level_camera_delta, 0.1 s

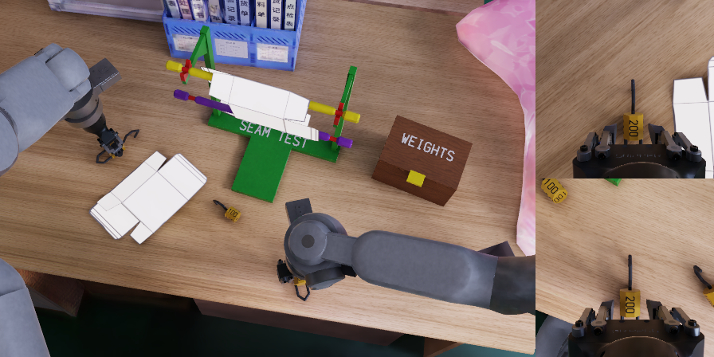R 61 1143 276, -2 100 9, 98 0 21, 43. L -324 1140 551, 7 100 6, 67 0 -74, 44. Camera 1163, 0 92 39, 100 0 0

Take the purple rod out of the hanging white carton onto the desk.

R500500500500500500501 L501499500501501499501
